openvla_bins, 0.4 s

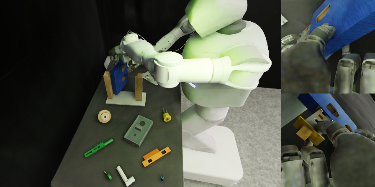R -75 -192 1213, -46 88 -15, 85 38 -37, 18, tips -48 -78 196, -46 -103 196, -29 -73 101, -9 -76 96, 11 -84 87. L -140 -172 1037, -14 77 62, -90 -36 24, 26, tips -44 79 195, -45 115 195, -23 80 98, -2 81 92, 15 86 84. Camera 826, 0 -70 -72

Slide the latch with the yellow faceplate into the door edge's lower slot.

126 131 125 128 128 128 0 128 128 128 128 128 128 128 128 128 128 128 128 128 128 128 128 128 128 128 128 128 0 128 128 128 128 128 128 128 128 128 128 128 128 128 128 128
